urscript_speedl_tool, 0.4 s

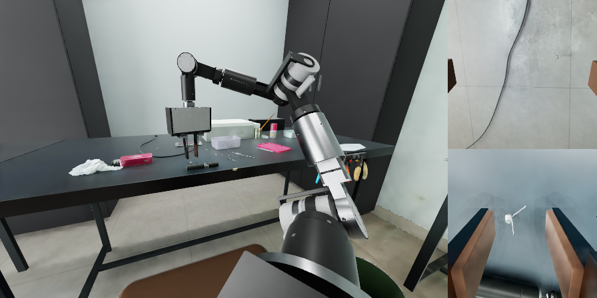R -115 176 519, -1 100 1, 81 1 58, 28. L -611 294 -197, -25 96 13, 94 21 26, 74. Base. Head -56 17. Camera 208, 0 29 96, 100 0 0

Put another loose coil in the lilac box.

speedl(in_tool([-0.013, -0.019, 0.009, -0.01, -0.03, -0.06]), a=5) # right
rq_move(160) # right
speedl(in_tool([0.000, 0.000, 0.000, 0.00, 0.00, 0.00]), a=5) # left
rq_move(0) # left
set_base([0.000, 0.000, 0.000])
set_head([0.00, 0.00])
